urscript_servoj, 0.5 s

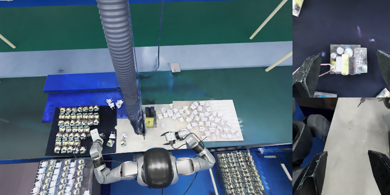R joints -7 -57 16 -33 21 18 69, 151 -73 103, -14 79 -59, 99 17 -1, 51. L joints 10 54 34 -5 -56 67 2, 215 392 30, 54 19 -82, 34 -94 0, 68. Camera 67 52 1064, 39 -3 -92, -6 -100 0
servoj([-0.1164, -0.9987, 0.2758, -0.5684, 0.3725, 0.3087, 1.2104]) # right
rq_move(96) # right
servoj([0.1814, 0.9422, 0.5980, -0.0912, -0.9752, 1.1761, 0.0323]) # left
rq_move(43) # left

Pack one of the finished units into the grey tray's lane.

rq_move(98) # right
servoj([0.1317, 0.6979, 0.9900, -0.4264, -1.3305, 1.5587, 0.5569]) # left
rq_move(60) # left
